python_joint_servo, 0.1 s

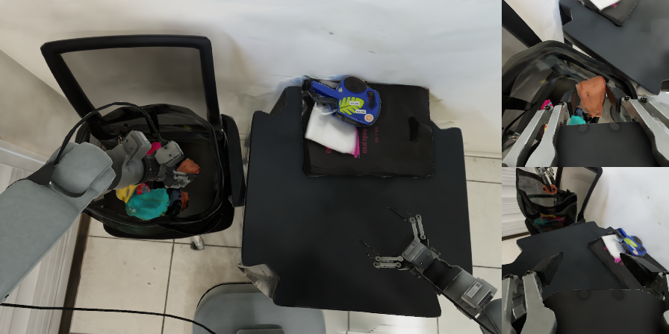R joints -140 27 98 136 51 -17 -29, 366 -220 197, 64 56 -53, 74 -63 23, 100. L joints 106 41 -51 -97 -92 23 35, 500 220 133, 18 -45 -87, -80 -58 14, 50. Camera 345 87 894, 21 -3 -98, 1 -100 3
right.servo_j([-2.442, 0.477, 1.704, 2.374, 0.885, -0.300, -0.509])
right.gripper.move(0.100)
left.servo_j([1.850, 0.710, -0.886, -1.700, -1.614, 0.400, 0.604])
left.gripper.move(0.050)

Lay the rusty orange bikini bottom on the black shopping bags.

right.servo_j([-2.438, 0.440, 1.692, 2.380, 0.882, -0.301, -0.488])
left.servo_j([1.818, 0.727, -0.872, -1.739, -1.683, 0.399, 0.556])
left.gripper.move(0.047)
